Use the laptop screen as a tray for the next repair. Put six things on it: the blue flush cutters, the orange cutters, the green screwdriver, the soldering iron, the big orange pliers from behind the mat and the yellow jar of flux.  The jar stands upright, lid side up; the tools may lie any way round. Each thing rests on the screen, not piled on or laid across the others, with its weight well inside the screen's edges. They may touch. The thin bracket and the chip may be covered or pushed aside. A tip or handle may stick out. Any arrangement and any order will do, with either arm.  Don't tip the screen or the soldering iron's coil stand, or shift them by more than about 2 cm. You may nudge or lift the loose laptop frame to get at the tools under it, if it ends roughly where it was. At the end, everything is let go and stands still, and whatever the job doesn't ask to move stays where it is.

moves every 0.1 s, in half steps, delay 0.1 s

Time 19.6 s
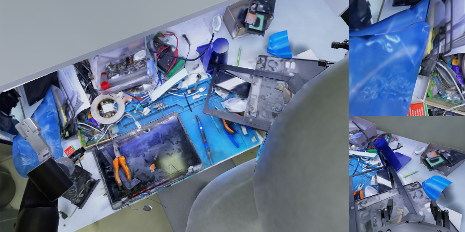C574 R609642337437558552565503576070e655615224 L415692271474592530578501562053e433623174

L542496518497538503490
L545496517499536502490
L548498515498536499490
L548498515497538501490e479462518
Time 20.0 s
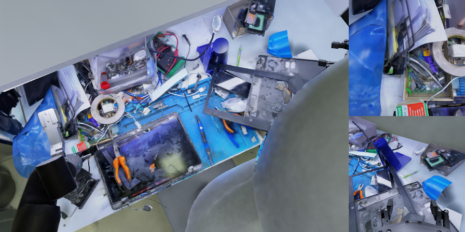C574 R609642337437558552565503576070e655615224 L426691275484592535593503536053e430617176

L548498515499538502490e476458519
L546498513499538502490
L551500512500538500490
L552500515503536499490
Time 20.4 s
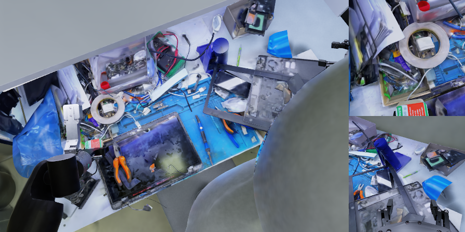C574 R609642337437558552565503576070e655615224 L436692278493593537600504509053e427613179

L553500513503536499490e490490515
L553500511503538499490e489490517
L549500512503538499490
L552502511503536499490
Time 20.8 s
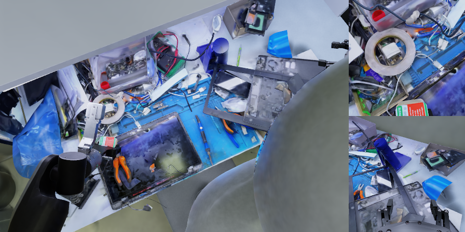C574 R609642337437558552565503576070e655615224 L446692280505592539598503482053e425612182

L553502513503536499490
L553504511503536499490
L551504512503536497490
L549506512503536497490
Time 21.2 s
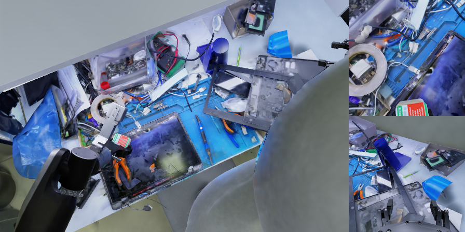C574 R609642337437558552565503576070e655615224 L457693282516592537590502456053e425615185

L545506512503536499490
L545508512503536499490
L526504510503522499490
L521508508503518499490
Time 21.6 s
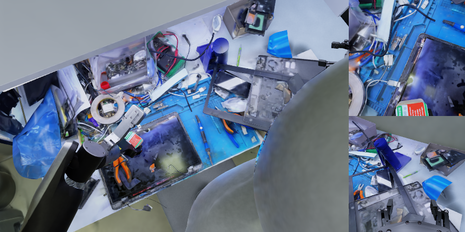C574 R609642337437558552565503576070e655615224 L465695284525591533577502436053e424618189

L521514506503522499490
L519512505501518498490
L509514503500508500490
L505514504
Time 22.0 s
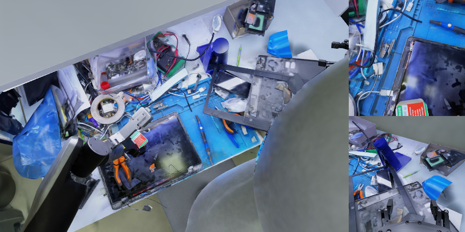C574 R609642337437558552565503576070e655615224 L469697284530590531568502427053e424620192

L504516501500502500490
L502516501
L503516499500502500490
L504516500
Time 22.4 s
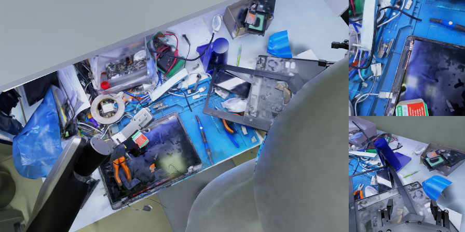C574 R609642337437558552565503576070e655615224 L470700285530590530567503426053e425621193

L503514499500502500490
L503508499500502500516
L503504499498502499516
L503502499498502499515
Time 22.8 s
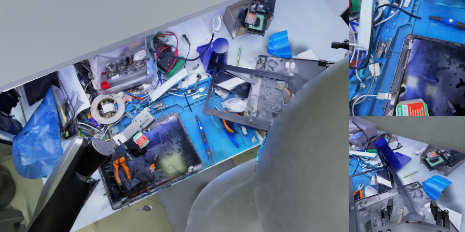C574 R609642337437558552565503576070e655615224 L470702285531590530566503425059e425622193

hold
hold
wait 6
L501478498
L501454498
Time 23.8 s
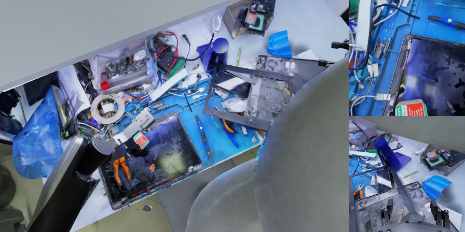C574 R609642337437558552565503576070e655615224 L470701285531591529566502424068e425622194

L505448504502506501500
L511456506503514503500
L521472506503526503500
L532484505503536503500
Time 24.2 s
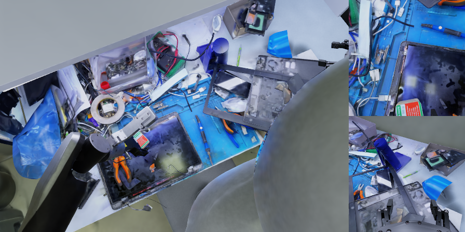C574 R609642337437558552565503576070e655615224 L472693285532591527560503420068e424620195

L540492508506538502495
L541494511506538500495
L541498509505538498491
L541498509505538498494
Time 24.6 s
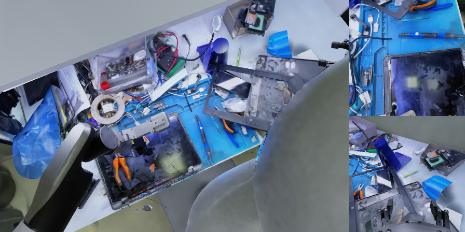C574 R609642337437558552565503576070e655615224 L480692285538590520535506407064e423622201

L542500507504538500492
L544500508504540500494
L546500508504540500491
L543500510504538500494
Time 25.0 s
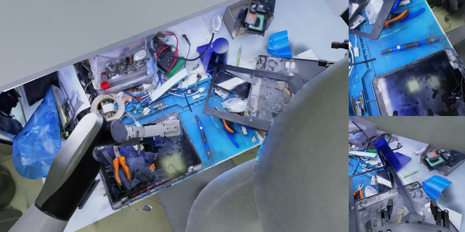C574 R609642337437558552565503576070e655615224 L487692286542590512511508401055e424625208

L544502508504538500492e503498555
L544502508504538500494e502492558
L541500509504540500491
L543502510504540500494
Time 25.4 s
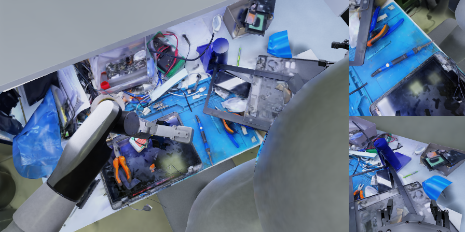C574 R609642337437558552565503576070e655615224 L496693287545589503483511402046e425626219

L544504508504538501492
L545502506504538501494e511482568
L544502508504540501492e512472571
L537502509506540502495
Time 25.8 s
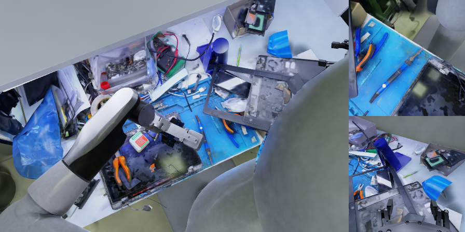C574 R609642337437558552565503576070e655615224 L506694288543590491453514413035e429626233

L540502506506538502495
L541504505503538503500e527478565
L541504505503540503500e529470571
L536504507505540504500
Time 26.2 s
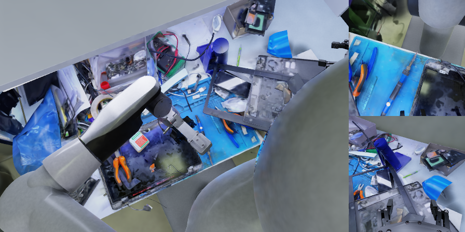C574 R609642337437558552565503576070e655615224 L514695289538591482430515430030e434623246

L538506506503540503500
L535506502503536503500e538474559
L525502503504522501500e524462545
L514502503503520503500
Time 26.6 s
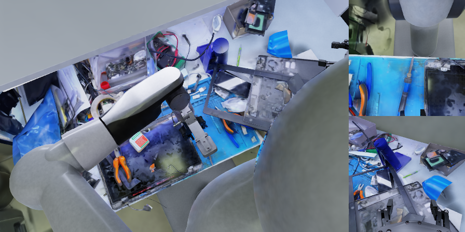C574 R609642337437558552565503576070e655615224 L521696290530592475415515450029e441619258

L515504501501522503500
L519504501499520502500
L515504501499516502500e525462535
L515504501501516503500e527452538
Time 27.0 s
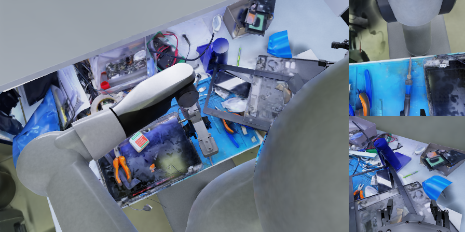C574 R609642337437558552565503576070e655615224 L524697290526593472408514463029e446616263

L507502505502518505500
L513502500501516503500
L511502498499512502500e523470524
L504502500e515470516
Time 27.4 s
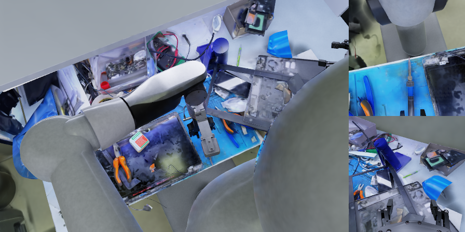C574 R609642337437558552565503576070e655615224 L527697290520593470404512473029e451610269

L497500503
hold
hold
hold
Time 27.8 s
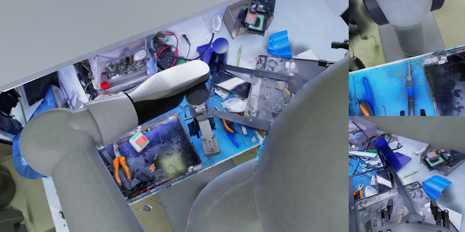C574 R609642337437558552565503576070e655615224 L526698291519593470404511475029e453607271

L503504497
L504510495
L505522491
L506532489e512492509
L506530489e513488511
